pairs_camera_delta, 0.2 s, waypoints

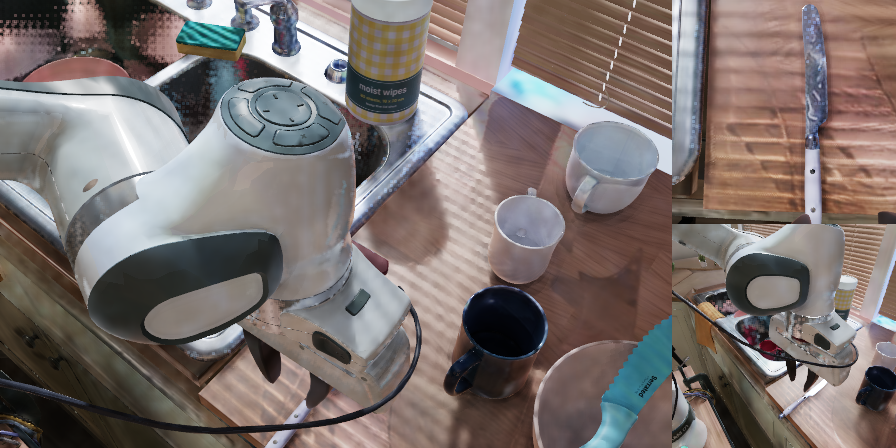R -39 150 657, -4 63 78, 82 46 -34, 40. Camera 716, 0 -63 -78

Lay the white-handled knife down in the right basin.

position x=-6 y=+18 z=+23 rotation rx=+0.3 ry=+1.7 rz=-1.3 grip=-1
